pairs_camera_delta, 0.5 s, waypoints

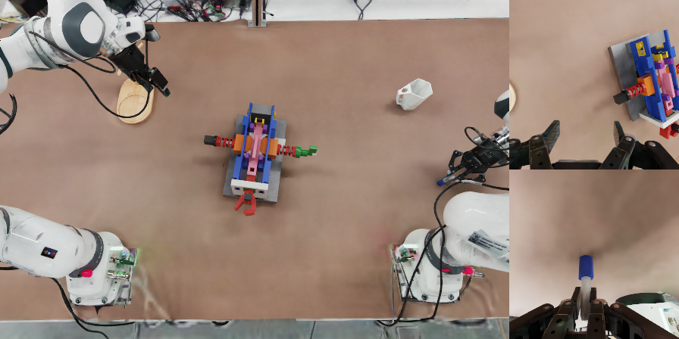R 658 36 1028, -58 62 53, 57 77 -28, 13. L -286 -232 903, 33 44 84, 82 30 -48, 70. Camera 1039, 0 -34 -94

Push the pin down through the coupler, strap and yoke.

R: position x=-4 y=-16 z=-45 rotation rx=+0.2 ry=-0.2 rz=-0.5 grip=-13 | L: position x=+35 y=+8 z=-22 rotation rx=+6.4 ry=+4.5 rz=+7.7 grip=-12
